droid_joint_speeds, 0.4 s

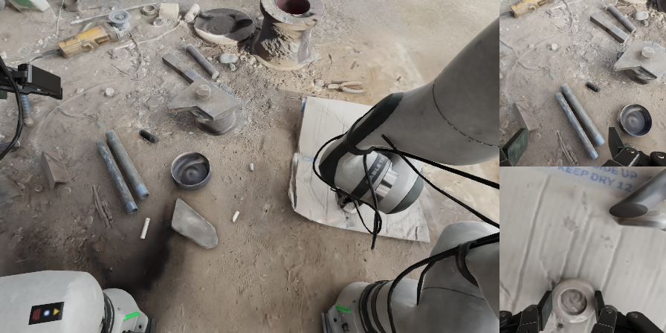R joints -122 -6 129 -171 44 173 -42, 288 -333 21, 0 0 -100, 9 -100 0, 51. L joints 7 -64 3 -163 -2 128 10, 350 355 399, 49 0 -87, -1 -100 -1, 89. Camera -1 3 759, 49 -5 -87, -3 -100 4

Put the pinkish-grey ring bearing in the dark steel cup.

[0.60, 0.00, -0.63, -0.02, -0.16, -0.05, 0.13, 0.89, 0.00, 0.00, 0.00, 0.00, 0.00, 0.00, 0.00, 0.00]
